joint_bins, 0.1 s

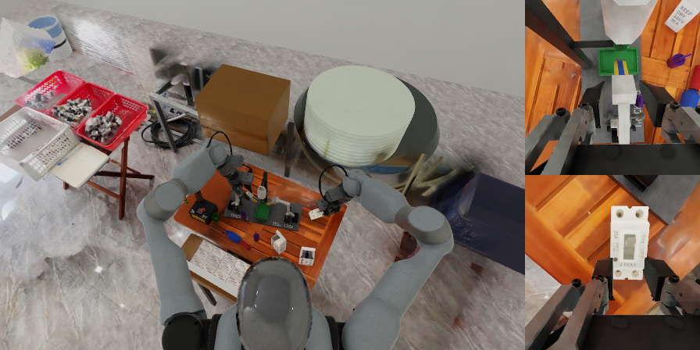R joints 36 49 -97 72 27 8 -50, 574 -219 73, 10 30 -95, 90 38 21, 31. L joints 138 70 -74 -52 -64 -5 67, 608 107 155, -10 -43 -90, -98 21 1, 41. Camera -110 4 1338, 57 3 -82, 3 -100 -2

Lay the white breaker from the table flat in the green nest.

127 123 133 135 124 125 131 0 126 127 128 128 128 128 129 110
